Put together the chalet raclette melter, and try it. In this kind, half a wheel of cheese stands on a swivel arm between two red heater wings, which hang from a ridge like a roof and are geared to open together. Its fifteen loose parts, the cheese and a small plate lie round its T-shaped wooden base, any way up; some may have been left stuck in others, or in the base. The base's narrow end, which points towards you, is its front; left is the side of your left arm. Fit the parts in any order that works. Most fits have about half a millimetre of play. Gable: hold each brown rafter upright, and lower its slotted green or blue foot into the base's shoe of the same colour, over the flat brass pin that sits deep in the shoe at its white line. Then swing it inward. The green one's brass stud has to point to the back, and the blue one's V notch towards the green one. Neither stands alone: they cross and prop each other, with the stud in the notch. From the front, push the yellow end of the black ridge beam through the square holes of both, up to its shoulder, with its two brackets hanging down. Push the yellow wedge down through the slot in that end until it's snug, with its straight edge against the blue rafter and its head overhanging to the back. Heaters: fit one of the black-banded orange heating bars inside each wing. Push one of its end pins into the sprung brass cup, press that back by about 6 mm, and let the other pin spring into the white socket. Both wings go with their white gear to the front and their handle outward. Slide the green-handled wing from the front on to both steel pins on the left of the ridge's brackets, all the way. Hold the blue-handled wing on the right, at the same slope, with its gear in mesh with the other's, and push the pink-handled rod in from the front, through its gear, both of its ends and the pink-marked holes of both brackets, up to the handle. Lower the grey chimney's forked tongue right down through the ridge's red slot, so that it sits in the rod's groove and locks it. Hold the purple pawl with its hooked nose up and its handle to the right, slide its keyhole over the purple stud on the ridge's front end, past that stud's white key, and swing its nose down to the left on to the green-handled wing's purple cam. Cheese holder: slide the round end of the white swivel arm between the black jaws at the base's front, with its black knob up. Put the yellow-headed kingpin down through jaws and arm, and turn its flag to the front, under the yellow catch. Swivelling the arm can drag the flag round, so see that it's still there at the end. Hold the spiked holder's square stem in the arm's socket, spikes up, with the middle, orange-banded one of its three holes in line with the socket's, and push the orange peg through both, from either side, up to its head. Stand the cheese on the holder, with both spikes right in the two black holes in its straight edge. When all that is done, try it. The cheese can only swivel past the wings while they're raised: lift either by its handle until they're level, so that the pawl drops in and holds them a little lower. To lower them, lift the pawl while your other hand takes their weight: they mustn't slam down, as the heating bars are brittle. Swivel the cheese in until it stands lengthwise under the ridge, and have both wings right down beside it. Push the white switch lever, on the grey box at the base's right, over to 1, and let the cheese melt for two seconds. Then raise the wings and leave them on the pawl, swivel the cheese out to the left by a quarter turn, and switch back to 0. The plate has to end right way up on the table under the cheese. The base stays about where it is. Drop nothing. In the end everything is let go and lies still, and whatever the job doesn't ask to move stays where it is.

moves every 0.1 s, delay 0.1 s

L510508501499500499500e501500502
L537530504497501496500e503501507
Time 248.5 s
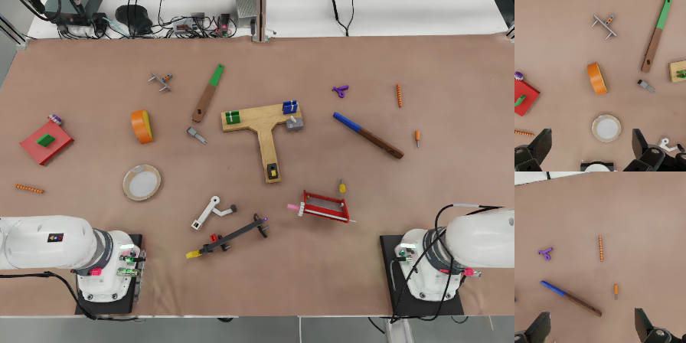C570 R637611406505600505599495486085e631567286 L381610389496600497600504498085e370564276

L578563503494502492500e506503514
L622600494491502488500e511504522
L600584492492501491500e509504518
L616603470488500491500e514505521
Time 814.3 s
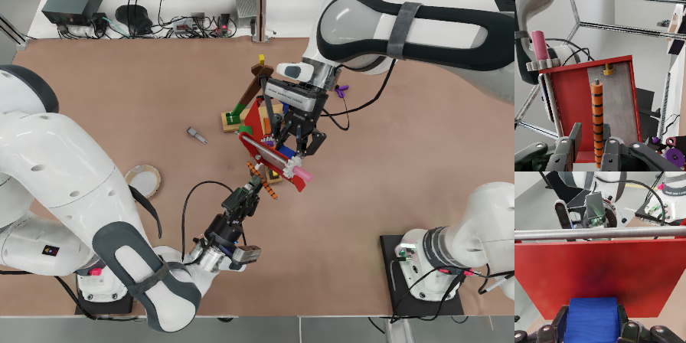C570 R510647311469567433430531564050e615567279 L494645301556471578535593509024e397576298

R504491492 L499517492494503501500
R502496494 L499517491494504501500
R500500496 L500516491495504501500
R498502499 L500517491495504501500
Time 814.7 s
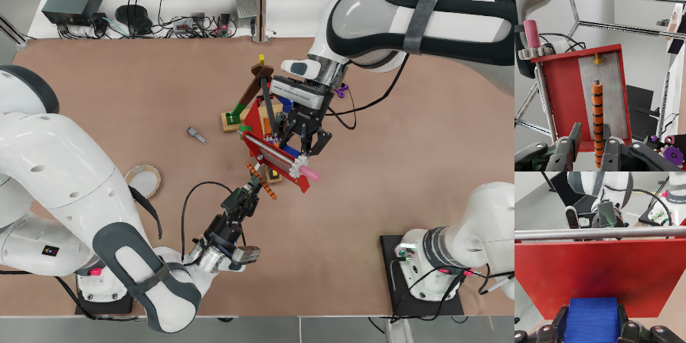C570 R511643309468566432428530563050e619566279 L494646301556472578535593509024e397576298

R497503500 L500517491495504501500
R497503501 L500517491495504502500
R497503501 L500517492495504502500
R497503501 L500517493495504502500
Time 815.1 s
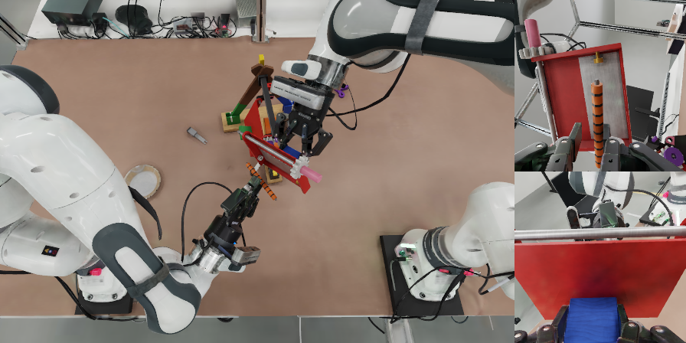C570 R511643309468565432428530563050e619566279 L494646300556472578535593509024e397576298

R497503501 L500517493495504502500
R497503501 L500517493495504502500
R497503502 L500517493495504502500
R498503503 L500517493495504502500
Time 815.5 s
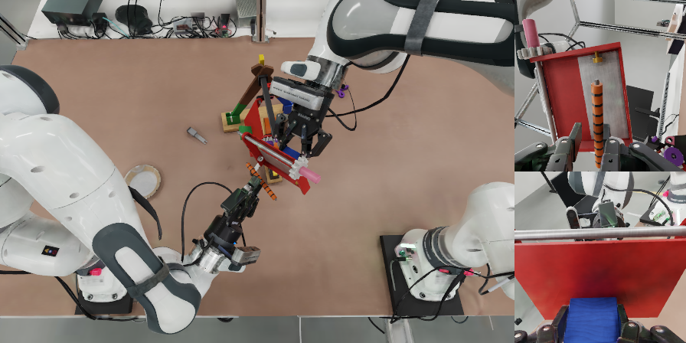C570 R511643308468565431429531563050e619566279 L494646300556472578535593509024e397576298

R498503503 L500516493495503502500
R498503504 L501513494495503501500
R498503503 L502509496496501501500
R498503503 L503507497497501501500
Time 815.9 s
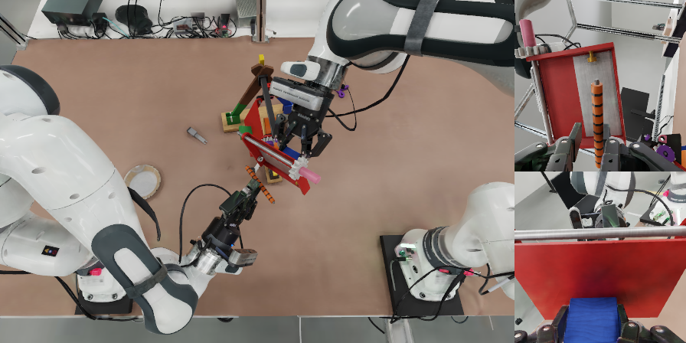C570 R511643308468565431429532563050e619566279 L493648299558474577535594506024e397577298

R498503503 L503506498497501501500
R498503503 L503506498
R498503503 L503506498
R498503503 L503505498
R498503503 L503505498
R498502503 L503505498
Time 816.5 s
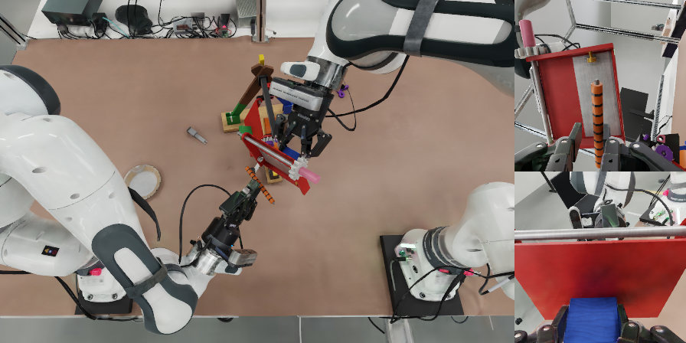C570 R511644308468566432429532563050e619566279 L493649299558474577535594506024e397577298

R498500503 L503505498
R498499502 L503505498
R499498502 L503504499
R499498502 L502503499
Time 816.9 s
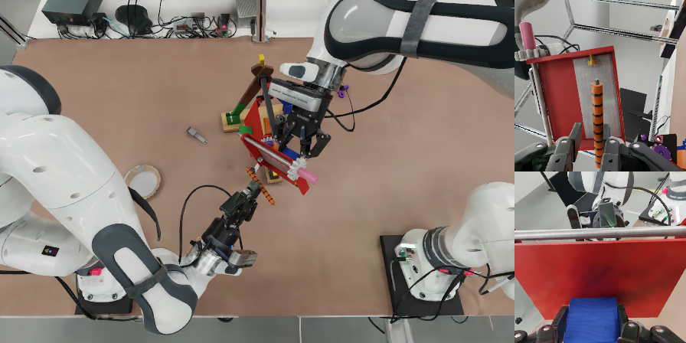C570 R511644308469566432430532563050e619566279 L493649298558475577534594504024e397577298

R499498502 L502501500
R499498502
R499498502 L502499500
R499498502 L502499501
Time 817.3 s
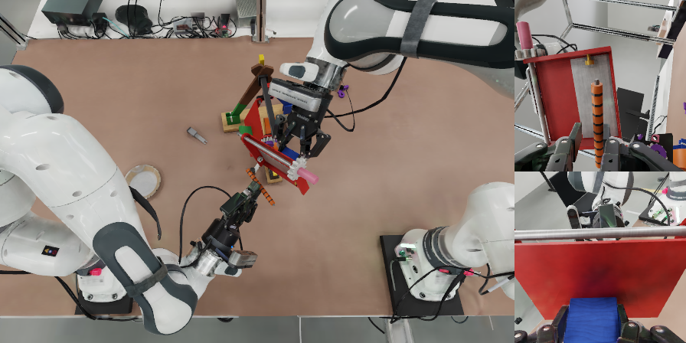C570 R511644308468566432430532563050e619566279 L493650298559476577534594503024e397577299

R499498502 L502499501
L502499501
L502499501
L502499501
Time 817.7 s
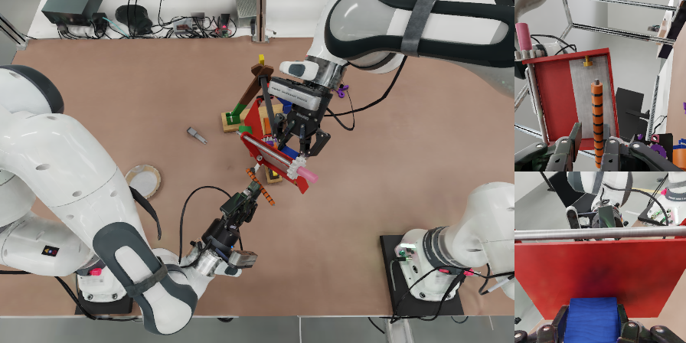C570 R511644309468566432429531564050e618566279 L494650298559476578534594503024e397577299

L502499501
L502499501
L502499501
L502499501
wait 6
L500500500500500500476
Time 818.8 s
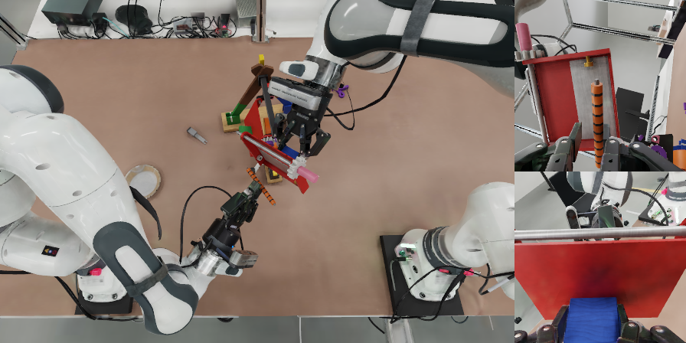C570 R511644309468566432429531563050e618566279 L494650298558476578534594503024e397577299

L500500500500500500476
L500500500500500500477
L500500500500500500489
L500500500500500500489
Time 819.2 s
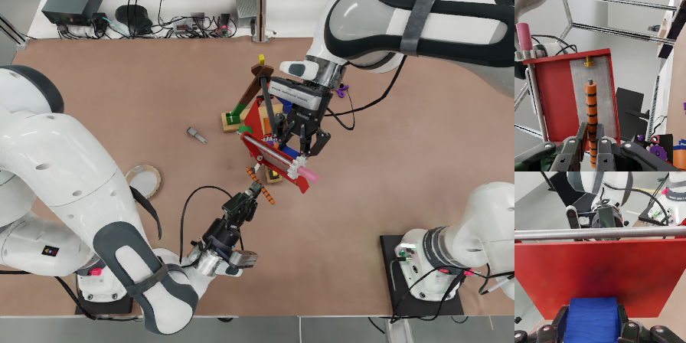C570 R511644309468566432429531563050e618566279 L494650298558476578534594503011e397577299

L500500500500500500489
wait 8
L499502502501499502490e501500499
L497509506501497506490e501499498
L494521512501494512490e502499497
L489535519501490520490e502498494
